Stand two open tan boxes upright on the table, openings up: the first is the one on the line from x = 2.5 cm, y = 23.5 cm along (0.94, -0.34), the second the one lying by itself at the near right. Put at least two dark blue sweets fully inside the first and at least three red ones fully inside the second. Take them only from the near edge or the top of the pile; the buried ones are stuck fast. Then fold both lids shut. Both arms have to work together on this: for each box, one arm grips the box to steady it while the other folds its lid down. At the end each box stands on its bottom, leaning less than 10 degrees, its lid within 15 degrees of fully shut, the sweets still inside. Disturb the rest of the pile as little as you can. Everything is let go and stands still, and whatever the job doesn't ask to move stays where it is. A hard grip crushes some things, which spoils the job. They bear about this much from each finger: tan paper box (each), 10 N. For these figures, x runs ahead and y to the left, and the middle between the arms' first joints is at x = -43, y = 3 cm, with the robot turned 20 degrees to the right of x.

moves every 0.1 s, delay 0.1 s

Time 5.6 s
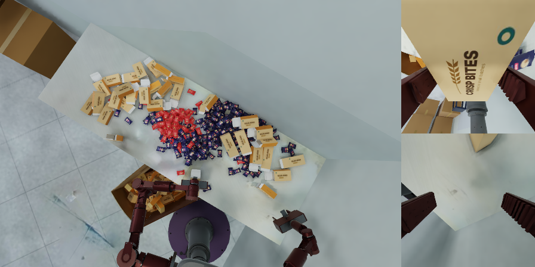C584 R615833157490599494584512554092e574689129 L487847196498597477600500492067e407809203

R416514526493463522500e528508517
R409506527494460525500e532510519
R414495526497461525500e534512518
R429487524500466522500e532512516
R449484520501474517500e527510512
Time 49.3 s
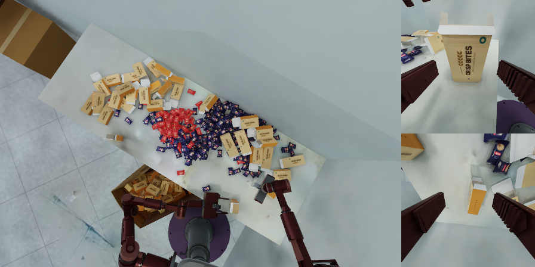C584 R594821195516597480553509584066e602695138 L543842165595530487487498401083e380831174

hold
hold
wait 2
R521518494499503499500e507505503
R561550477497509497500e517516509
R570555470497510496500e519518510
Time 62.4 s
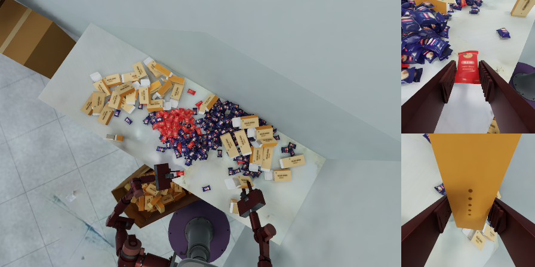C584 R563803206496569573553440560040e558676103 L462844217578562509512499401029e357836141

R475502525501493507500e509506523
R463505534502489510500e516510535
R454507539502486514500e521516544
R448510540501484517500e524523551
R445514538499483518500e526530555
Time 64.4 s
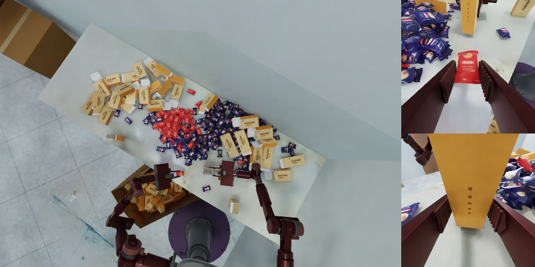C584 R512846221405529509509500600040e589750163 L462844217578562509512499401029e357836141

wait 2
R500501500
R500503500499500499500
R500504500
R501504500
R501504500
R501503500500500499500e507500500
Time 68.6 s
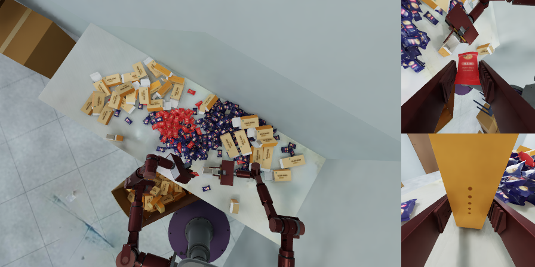C584 R512849222405530508509501600040e594753163 L487787221558575468542439433029e398801207

L500495499e503494503
hold
hold
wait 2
L504502500499499502500e504497502
L513507500496496507500e511492505
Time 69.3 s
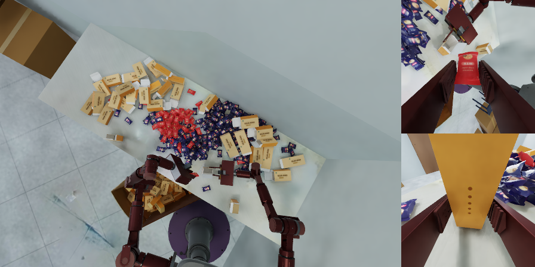C584 R512849222405530508509501600040e594753163 L487787220557576467544439434029e401797209

L523514499493493514500e521485508
L530521499492490520500e530479510
L534525499493486524500e535474510
L534527500495483527500e539470509
L530528502499481529500e541467506
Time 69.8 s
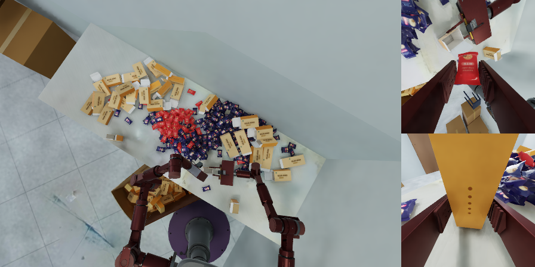C584 R512849222405530508509501600040e594753163 L503799220532589467578455456029e415787212

L525525505502479528500e541467503
L519521508505479525500e537470501
L513516509507482521500e532474499
L508510508507486515500e524479498
L504506506504492509500e514488498
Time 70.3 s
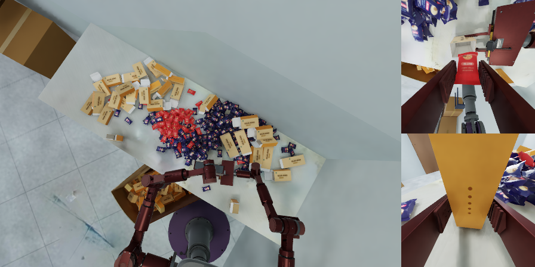C584 R512849222405530508509501600040e594753163 L511810224501598480599496487029e431774213

L502502503502497503500e506495499
hold
hold
hold
hold
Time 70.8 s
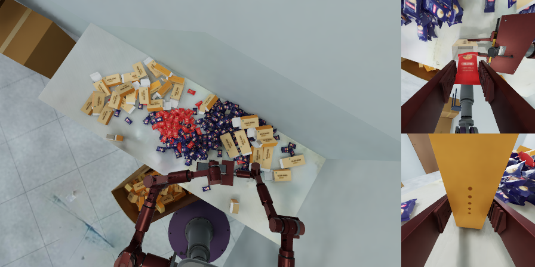C584 R512849222405530508509501600040e594753163 L512810225499598482600499490029e434772213

L499505499
L498511497501500500500
L497513497502499500500
L497513497502499500500
L497513497502500500500
L497513497502500500500
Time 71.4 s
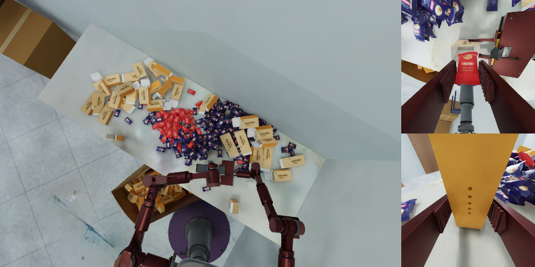C584 R512849222405530508509501600040e594753163 L511816223499599485600499491029e431776213

L497514498502499500500
L497514498502499500500
L498513498502500500500
L498513498
L499514499
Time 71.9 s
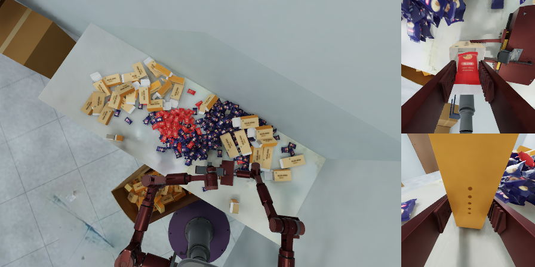C584 R512849222405530508509501600040e594753163 L510823222499599489600500491029e429781213

L500514499
L500514499
L499514500
L499513500
L500513500
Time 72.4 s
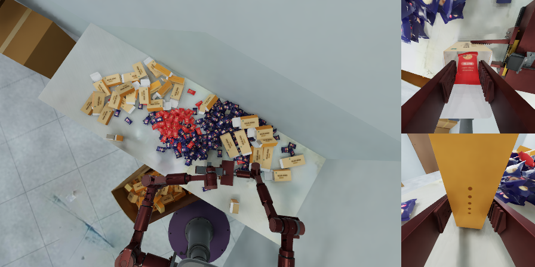C584 R512849222405530508509501600040e594753163 L510830222499599489600500492029e427785212

L500514500
L500514500
L500514500
L499514500
L499514500
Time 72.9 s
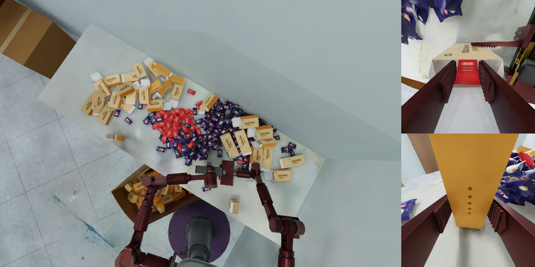C584 R512849222405530508509501600040e594753163 L510837222499599489600500492029e426788211

L500514500
L500511500
L500508500
L500505500
L499504500
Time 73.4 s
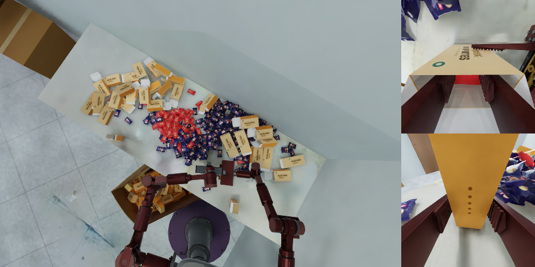C584 R512849222405530508509501600040e594753163 L510842222499599489600500492029e426791210

L500502500501500500514
L500501500501500500507
L500495500
L500489500
L500487500
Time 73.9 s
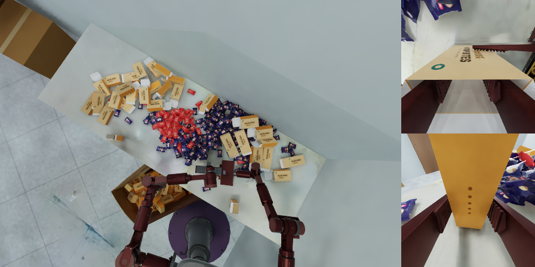C584 R512849222405530508509501600040e594753163 L509842222499599489600500492037e425790210

L500487501
L500487501
L500486500
L500486500
L501487500
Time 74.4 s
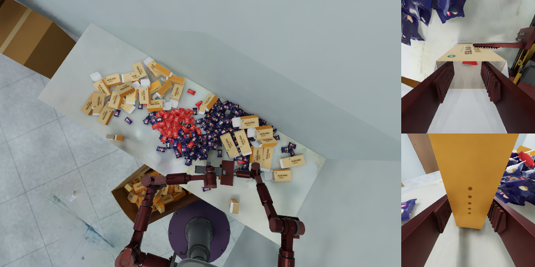C584 R512849222405530508509501600040e594753163 L509834222499599490600500492037e426786211

L501487501
L500486501
L500486501
L501487501
L501487501500500500510
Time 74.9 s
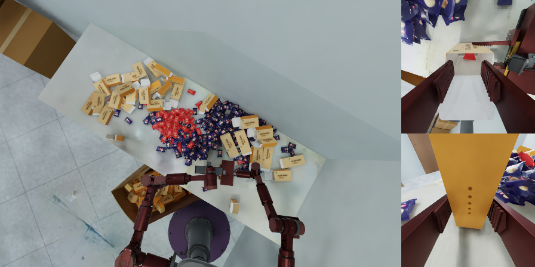C584 R512849222405530508509501600040e594753163 L509827223499599490600500491040e427783212

L500487502500500500510
L500492502
L500497501
hold
hold
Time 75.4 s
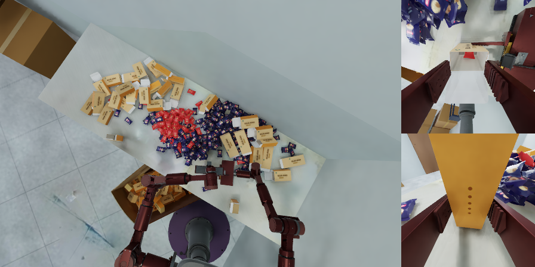C584 R512849222405530508509501600040e594753163 L509824223499599490600500492046e426780213

hold
L498501506502499500500e497498501
L491504522509496501500e489494503
L481505544518492502500e478487506
L470505563526490503500e467481508
L459501576531490503500e458477507
L451497580533492503500e451475505
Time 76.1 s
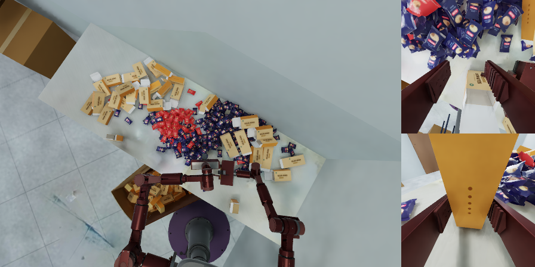C584 R512849222405530508509501600040e594753163 L498826248495597525600504506046e414773215

L445494576533495503500e447473502
L442494567530498502500e444474498
L443496554526501502500e443476493
L446500539521504502500e446479490
L452505523516506501500e449483487
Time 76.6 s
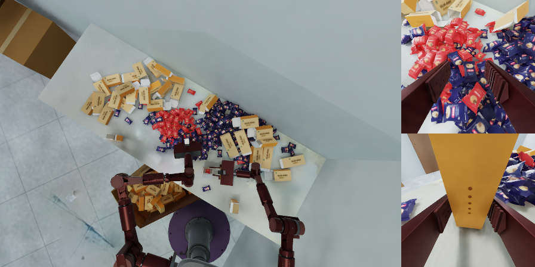C584 R512849222405530508509501600040e594753163 L468825281493569572600502508046e386761213

L460510510511506500500e455486485
L468512502506506499500e463490486
L477510497503505499500e472494488
L487506497502503499500e484497493
L496502499e495499497
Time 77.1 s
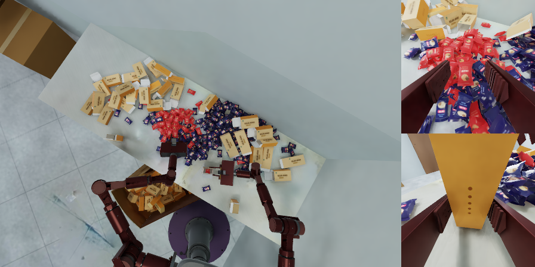C584 R512849222405530508509501600040e594753163 L456830282500562578600500500046e370757208

hold
hold
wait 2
L499505501
L499510502501499500500
L499512502
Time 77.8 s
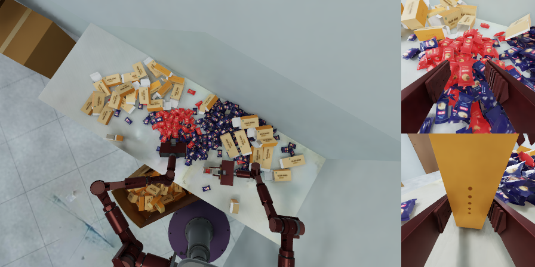C584 R512849222405530508509501600040e594753163 L455832282500561579600500500046e370758208

L499512502501499500500
L499512502e501515500
L499513501501500501500e500516500
L499513501
L500511502
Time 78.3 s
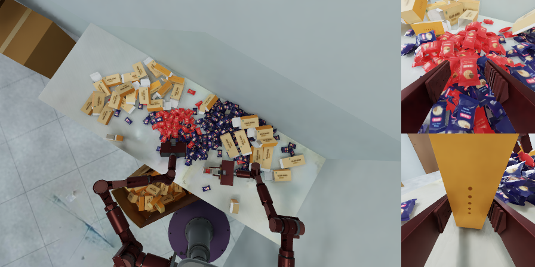C584 R512849222405530508509501600040e594753163 L454838283499560580600501501046e370762208

L500507501
L500506501
L500506501
L500504500500500500495
L501501500500500500495e498506499
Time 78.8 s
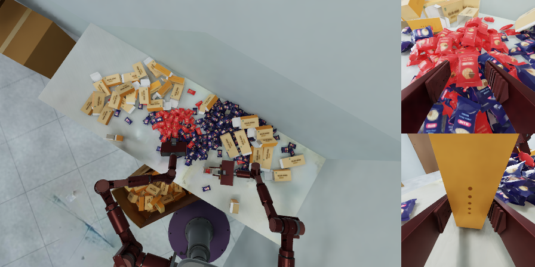C584 R512849222405530508509501600040e594753163 L455841284499560580600500501044e371764208

L500500500500500500491e498506499
L500502499500500500491
L500501500500500500491
L500500500500500500491
L500500500500500500491
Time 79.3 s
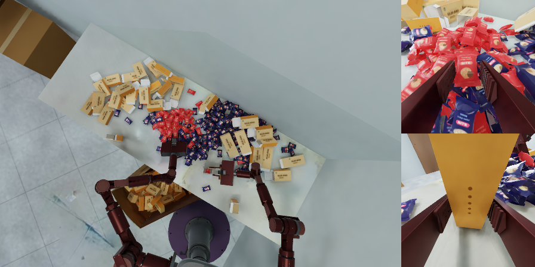C584 R512849222405530508509501600040e594753163 L455841284499560580600500501030e371766208

L500500500500500500491
L500500500500500500491
L500500500500500500495
L500500500500500500495
L500495500500500500495
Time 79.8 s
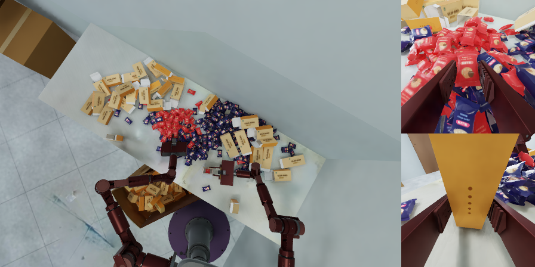C584 R512849222405530508509501600040e594753163 L455841284499560580600500501029e370765208

L500490500500500500506
L500488500
L500486500
L500486500
L500487500
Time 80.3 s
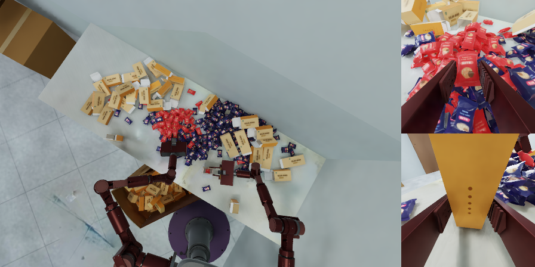C584 R512849222405530508509501600040e594753163 L455836284499560580600501501029e370764208

L500492501e497503498
L500498501e497506498
L499502499
hold
hold
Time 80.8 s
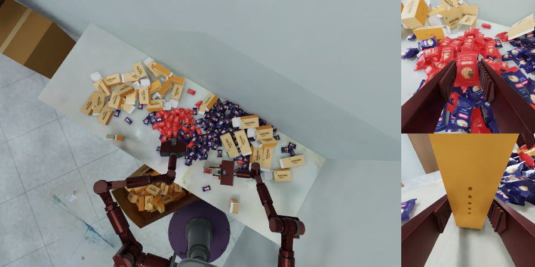C584 R512849222405530508509501600040e594753163 L455833284499560580600500501029e370764208

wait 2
L502498502e502500501
L505492506499497500500e510500505
L511485509498494501500e521500509
L520479508495493501500e532501513
L529478503491492500500e540502514
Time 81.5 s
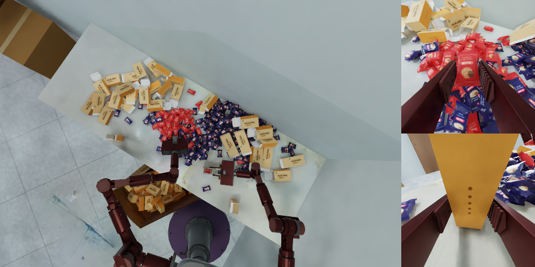C584 R512849222405530508509501600040e594753163 L460826287491564576599502510029e381764211

L537480493487491498500e548503514
L546484478482493498500e554505513
L553487462476496497500e557506510
L559491446471499496500e559507506
L561493432468503496500e559508502
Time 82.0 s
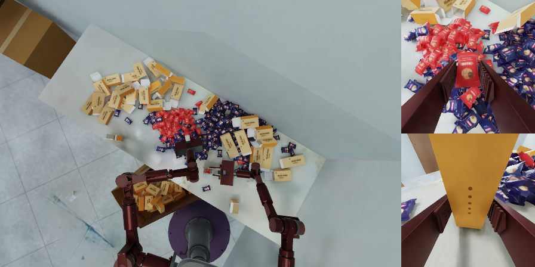C584 R512849222405530508509501600040e594753163 L486818269488590542598505517029e407767216

L560492422466508496500e556508499
L556488418466511496500e552508496
L547485421469513496500e546508493
L536485431474513496500e537508493
L525487448480510496500e527506494
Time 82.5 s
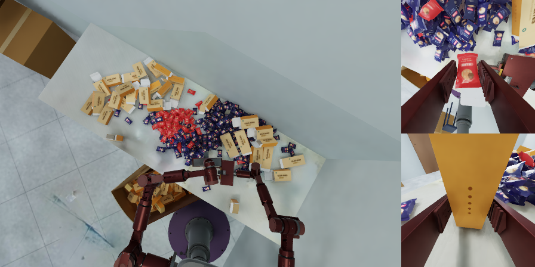C584 R512849222405530508509501600040e594753163 L509812230498599490600502494029e429770214

L515491469488506498500e516503496
L505497488496503500500e507501498
L501499497
hold
hold
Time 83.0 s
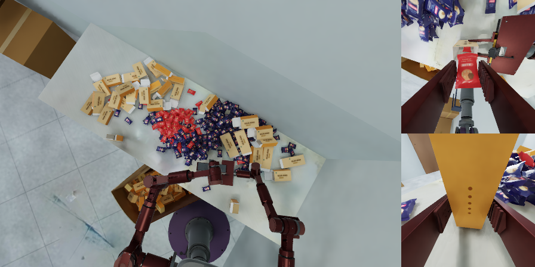C584 R512849222405530508509501600040e594753163 L512810225498598483600500490029e434772213

hold
L499506499
L498511498501499499500
L498513497502499499500
L498514497
L498514497502500500500
L497513497
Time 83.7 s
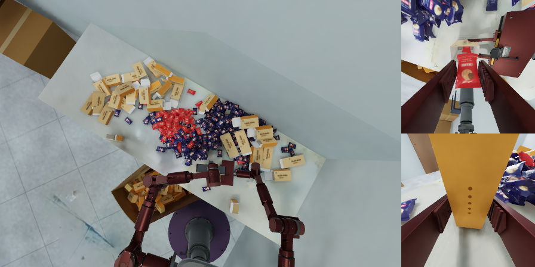C584 R512849222405530508509501600040e594753163 L511816223499599485600499491029e432776213

L497513497502500500500
L498513498
L498513498502499500500
L498513498
L499514499
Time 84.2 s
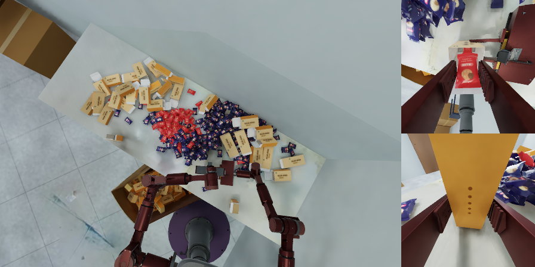C584 R512849222405530508509501600040e594753163 L510823222499599488600500491029e429781212

L500514499
L500514499
L500514500
L499514500
L499514500
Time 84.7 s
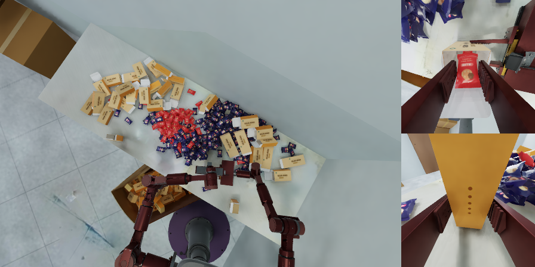C584 R512849222405530508509501600040e594753163 L510831222499599488600500492029e427785212

L500513500
L500513500
L500514500
L500514500
L500514500
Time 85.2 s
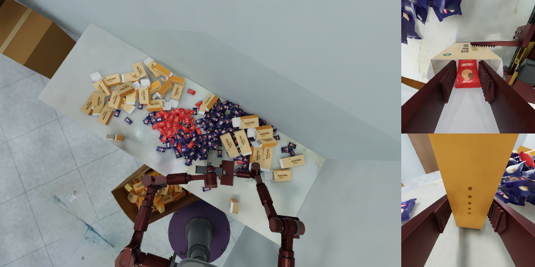C584 R512849222405530508509500600040e594753163 L510838222499599488600500492029e426789211

L499514500
L499511499
L500508500
L500505500
L500504500
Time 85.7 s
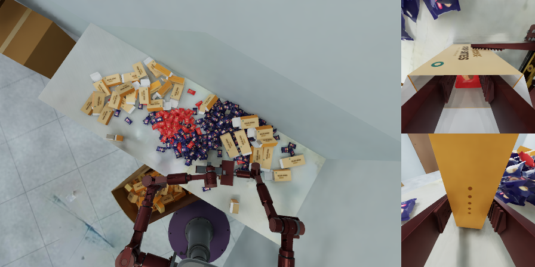C584 R512849222405530508509500600040e594753163 L510842222499599489600500492029e426791210

L500502500500500500514
L500501500500500500507
L500495500
L500489500
L500487500
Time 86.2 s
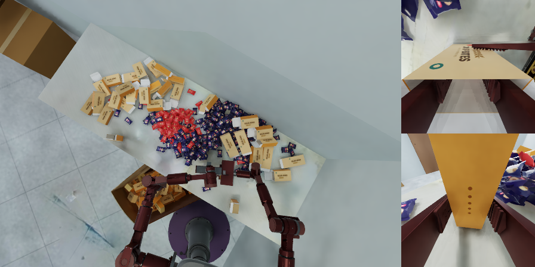C584 R512849222405530508509501600040e594753163 L509841222499599488600500492037e426790210

L500486501
L500486501
L500486501
L500487501
L501487500
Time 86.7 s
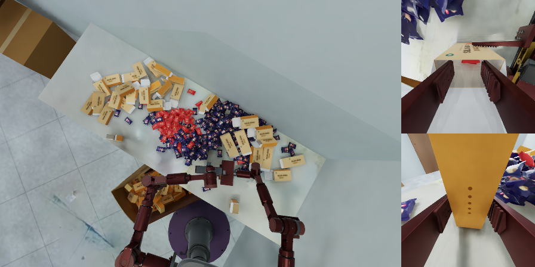C584 R512849222405530508509501600040e594753163 L509835222499599488600500491037e426787211

L501486500
L500486501
L500486502
L500487502
L500487501501500500510
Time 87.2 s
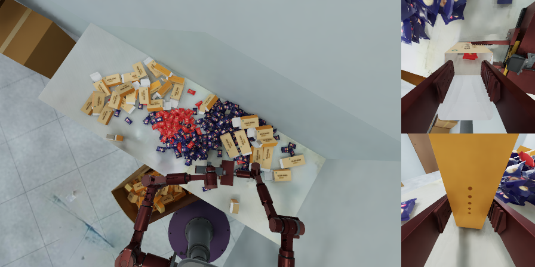C584 R512849222405530508509501600040e594753163 L510828223499599488600500491037e428783212

L500486502501500500510
L501492501
L501497500
hold
hold
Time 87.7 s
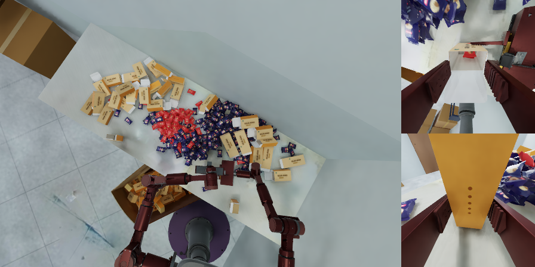C584 R512849222405530508509501600040e594753163 L510824223499599489600500492046e424783212

hold
L497501506500501498500e493503500
L488503522504501492500e474512501
L473503543509500486500e449524500
L456501560515500482500e429531494
L439494570521499482500e416533486
L423484572526498485500e411529476
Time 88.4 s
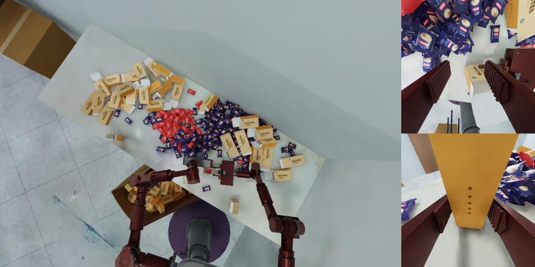C584 R512849222405530508509501600040e594753163 L489822251527595516596475485046e397792208

L414474565529498490500e414522469
L414467551528498495500e424514466
L428468535523498498500e442508469
L455479518515498500500e465503480
L483492506506499501500e487500492
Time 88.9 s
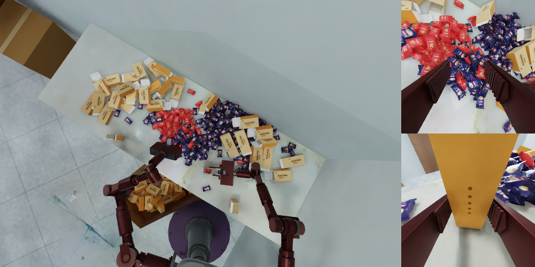C584 R512849222405530508509501600040e594753163 L456808272533579551594475478046e368800197

L497499501
hold
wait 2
L497505502501500500500e496503496
L488518508504499500500e486511485
L477533514509499501500e475518471
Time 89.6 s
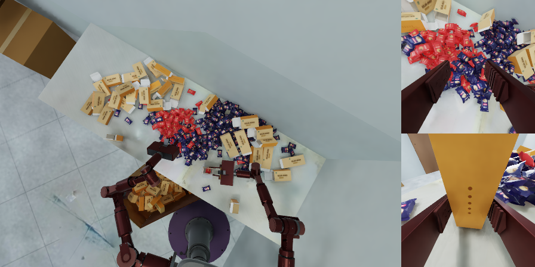C584 R512849222405530508509501600040e594753163 L454811273533577554594476477046e362802191

L467544514512501504500e466520459
L462547508514503506500e462516452
L463545500514505508500e461510450
L469539493512507509500e466503455
L479529490510507508500e473498464
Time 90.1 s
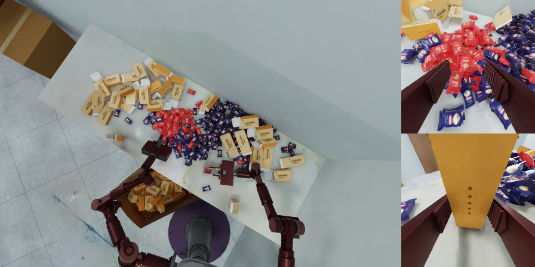C584 R512849222405530508509501600040e594753163 L438832276530565570594493465046e346808172

L488518491506505505500e484497478
L495507495502502502500e493498491
L498502499
hold
hold
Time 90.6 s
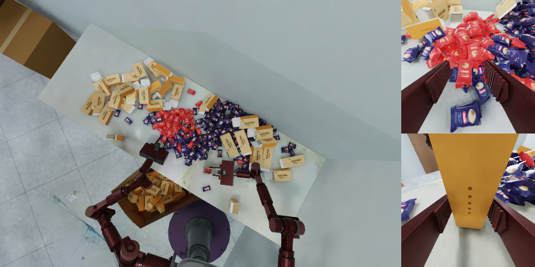C584 R512849222405530508509501600040e594753163 L435837274531562572592499461046e340808163

hold
L499504501501502500500
L498509502502503499500
L496511503503503499500
L497511502503504499500
L498512502502504499500
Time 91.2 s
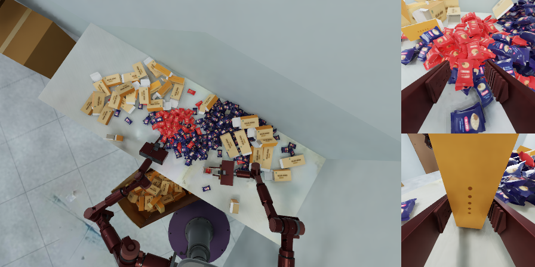C584 R512849222405530508509501600040e594753163 L434841275537558573590499455046e338807160

L498512502502503499500
L499512502
L500511502
L501507501
L501505500
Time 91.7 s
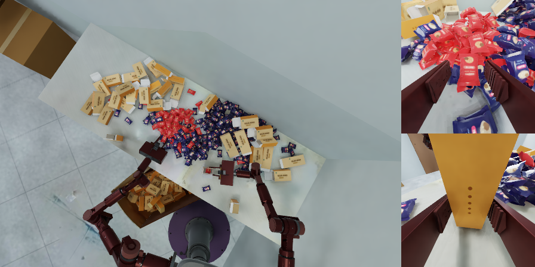C584 R512849222405530508509501600040e594753163 L433845276538557573589500454046e337808158

L500505501
L500503501500500500495
L500501500500500500495
L500500500500500500491
L500500500500500500491
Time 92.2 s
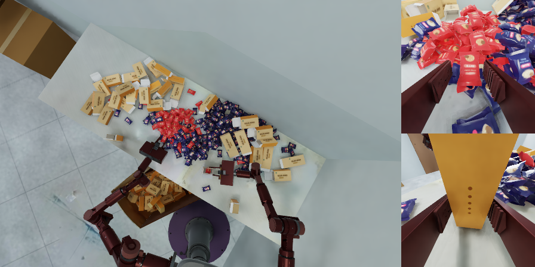C584 R512849222405530508509501600040e594753163 L433846276538557573589500454038e338808158

L501500500500500500491
L500500500500500500491
L500500500500500500491
L500500500500500500491
L500500500500500500491
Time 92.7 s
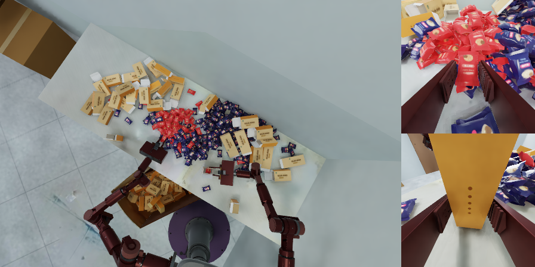C584 R512849222405530508509501600040e594753163 L433846276538557573589500454029e338809158

L500500500500500500495
L500500500500500500495
L500495500500500500495
L500489500500500500506
L500487500
